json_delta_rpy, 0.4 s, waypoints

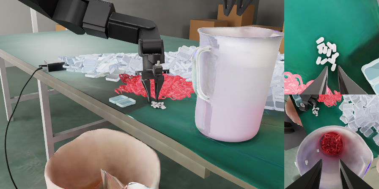R 451 -318 299, 9 24 -97, 94 -34 0, 32. L 426 -69 16, -12 -23 -97, -87 50 -1, 19. Camera -161 -726 337, 60 73 -33, 77 -63 1

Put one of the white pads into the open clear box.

{"right": {"position": {"x": 0.0, "y": 0.1, "z": 0.0}, "grip": 0.34}, "left": {"position": {"x": -2.5, "y": -0.3, "z": -4.5}, "rotation": {"roll": 0.1, "pitch": 0.4, "yaw": 0.1}, "grip": 0.20}}
